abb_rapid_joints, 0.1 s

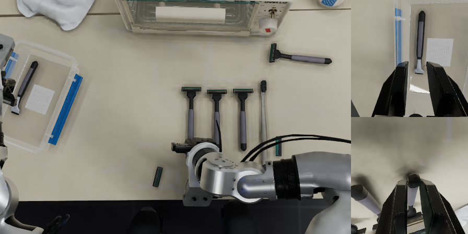R joints -70 -43 82 -32 -49 15 68, 237 -7 16, 39 23 -89, 5 96 27, 12. L joints -98 68 -87 47 -43 59 -51, 348 330 94, 28 3 -96, -34 -93 -13, 20. Camera 150 -6 842, 17 4 -99, -2 -100 -4
T_ROB_R: MoveAbsJ [-70.4,-43.2,82.4,-31.7,-48.5,14.7,67.9], vmax, fine, tool0;
T_ROB_R: g_MoveTo 11.8;
T_ROB_L: MoveAbsJ [-98.1,67.5,-87.1,47.3,-42.8,58.7,-50.9], vmax, fine, tool0;
T_ROB_L: g_MoveTo 19.9;

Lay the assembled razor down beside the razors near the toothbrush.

T_ROB_R: MoveAbsJ [-70.4,-43.4,82.2,-31.7,-47.9,14.4,67.7], vmax, fine, tool0;
T_ROB_R: g_MoveTo 26.2;
T_ROB_L: g_MoveTo 18.7;
